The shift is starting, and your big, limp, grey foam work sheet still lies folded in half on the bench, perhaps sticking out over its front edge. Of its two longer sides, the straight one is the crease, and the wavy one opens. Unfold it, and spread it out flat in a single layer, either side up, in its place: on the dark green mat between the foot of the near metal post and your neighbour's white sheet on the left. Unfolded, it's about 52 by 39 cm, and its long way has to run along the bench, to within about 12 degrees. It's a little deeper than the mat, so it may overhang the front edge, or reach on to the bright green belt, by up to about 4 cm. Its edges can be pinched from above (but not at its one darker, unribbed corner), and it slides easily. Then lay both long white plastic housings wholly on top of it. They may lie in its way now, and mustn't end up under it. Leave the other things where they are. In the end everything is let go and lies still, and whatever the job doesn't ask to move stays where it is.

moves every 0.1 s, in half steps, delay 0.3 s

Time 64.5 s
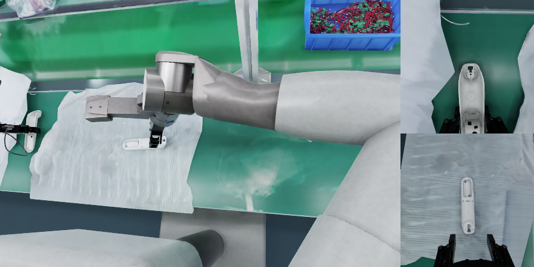C568 R438646302453588505503496600050e545579276 L319673320500597524600500498034e316571233

hold
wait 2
L522462495
L546424492502500500490
L564428501508504500490
L568454499508506500490
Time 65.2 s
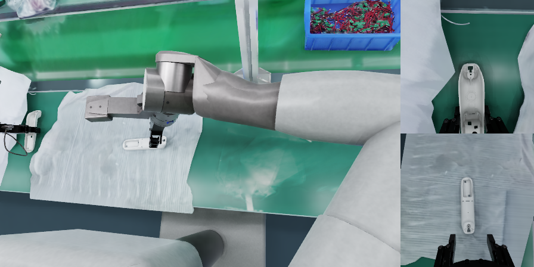C568 R438646302453588505503496600050e545579276 L319672319501597523600500498034e316571232

L570470491504504500490
L570476493504504500490
L574484493504506498490
L574488491
L574496491
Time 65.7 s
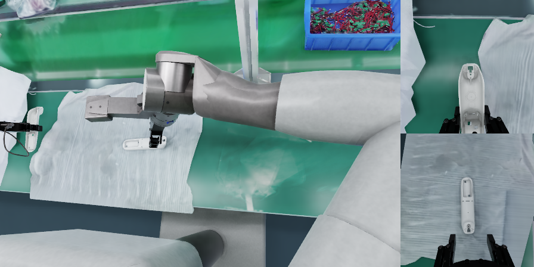C568 R438646302453588505503496600050e545579276 L335660317501597526600500497034e316569227

L578504492500506500490
L578510488498506500490
L575518487496506500490
L569522487496506500490
L561520487
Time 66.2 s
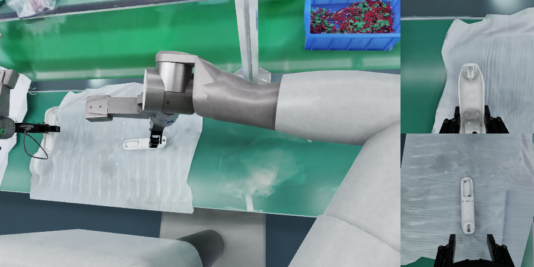C568 R438646302453588505503496600050e545579276 L352659314502596527600500494034e316570230

L542514490
L528520493
L518526495
L516526493
L512522495
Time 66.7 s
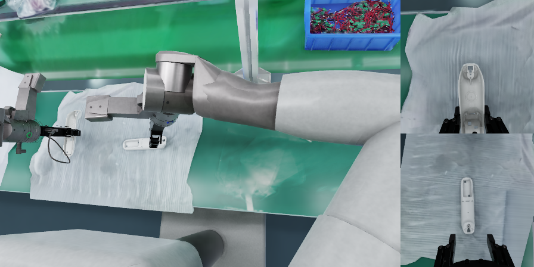C568 R438646302453588505503496600050e545579276 L366664312502597525600500492034e317574238

L510516498
L508514498
L506512500
L506512498498500500490
L508512498
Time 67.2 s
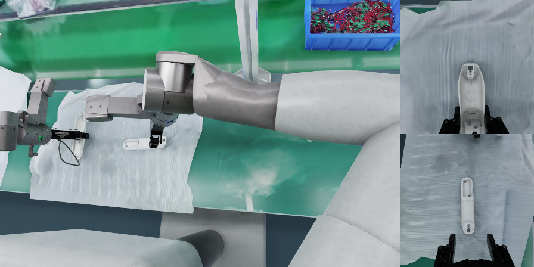C568 R438646302453588505503496600050e545579276 L369669311502597525600500491034e318576241

L506510498
L502506500500500500519
L500502500500500500519
L502500500500500500516
hold
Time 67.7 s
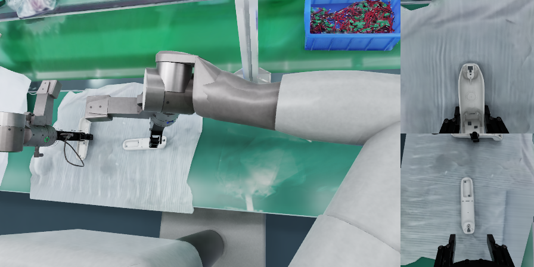C568 R438646302453588505503496600050e545579276 L371672311502597524600500491035e318577243

hold
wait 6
L494462500
L490422500
L465408520508500494500
L445418527511500487500
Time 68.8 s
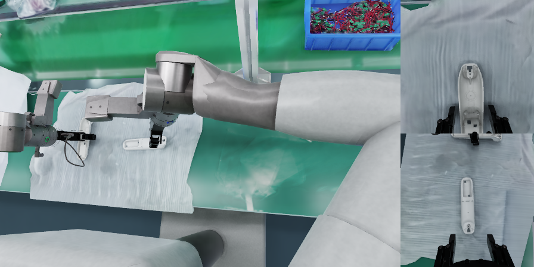C568 R438646302453588505503496600050e545579276 L371671310502597523600500491052e318576242

L423430524509496488500
L419434524509494488500
L447458516508494494500
L478484509
L500496502
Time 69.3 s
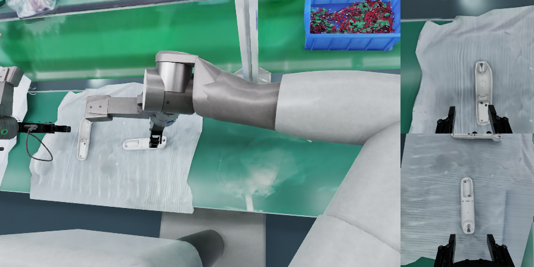C568 R438646302453588505503496600050e545579276 L361653313512596527599491490052e316570229

L500496502
L498498502
L498498502
hold
hold
hold
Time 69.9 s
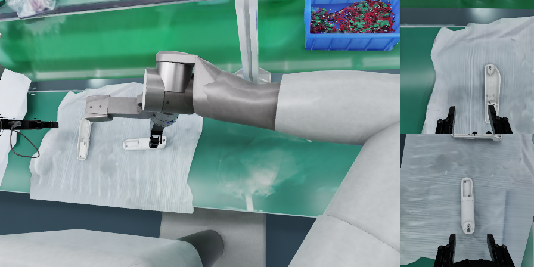C568 R438646302453588505503496600050e545579276 L356649314512595530599490492052e316568224

hold
hold
hold
hold
hold
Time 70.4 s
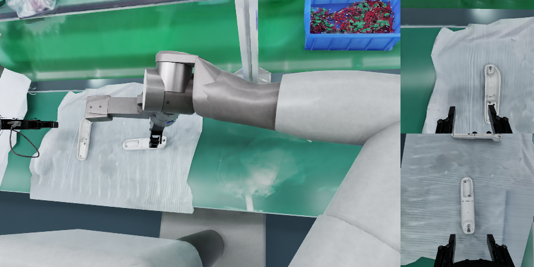C568 R438646302453588505503496600050e545579276 L356649314512595530599490492052e316568224

hold
hold
hold
hold
hold
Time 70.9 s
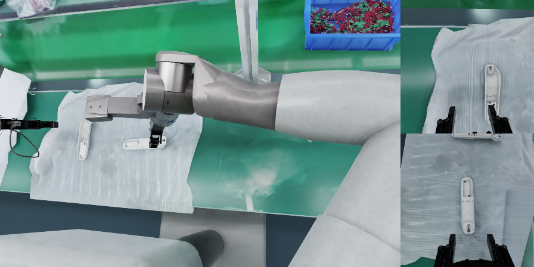C568 R438646302453588505503496600050e545579276 L356649314512595530599490492052e316568224

done
